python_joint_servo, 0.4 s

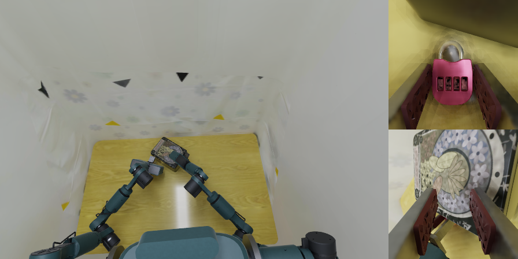R joints 124 -124 53 71 -13 -67 -97, 480 38 107, 57 44 -69, -38 -60 -70, 24. L joints -108 -98 137 -98 6 93 -25, 477 169 19, 35 -13 -93, -36 -93 0, 31. Camera 63 -34 1166, 48 -3 -88, -8 -100 -1
right.servo_j([2.158, -2.160, 0.927, 1.244, -0.226, -1.175, -1.690])
right.gripper.move(0.024)
left.servo_j([-1.893, -1.711, 2.393, -1.705, 0.103, 1.615, -0.445])
left.gripper.move(0.031)

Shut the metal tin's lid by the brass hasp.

right.servo_j([2.159, -2.151, 0.934, 1.253, -0.216, -1.177, -1.698])
left.servo_j([-1.942, -1.723, 2.377, -1.781, 0.070, 1.729, -0.428])
left.gripper.move(0.020)
